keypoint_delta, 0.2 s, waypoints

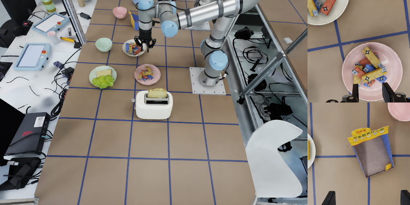R -60 673 1366, -5 100 -2, 1 3 100, 87. L -18 771 832, 0 100 -1, 99 0 -16, 37. Camera 999, 5 87 49, 100 -5 0

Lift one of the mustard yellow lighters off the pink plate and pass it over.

L496522489500500485500500518
